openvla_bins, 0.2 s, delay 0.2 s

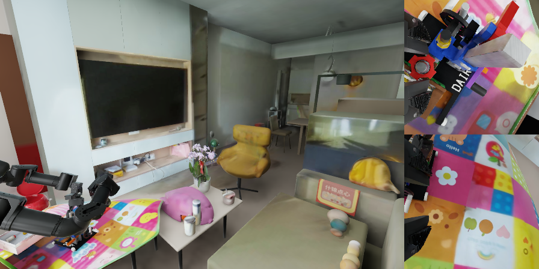R -687 481 1292, -20 72 67, 95 31 -5, 46. L -875 608 1298, 10 98 -18, -97 5 -26, 39. Camera 1021, 0 -97 -24

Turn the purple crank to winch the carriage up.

128 128 128 128 128 128 143 128 129 128 128 128 128 120
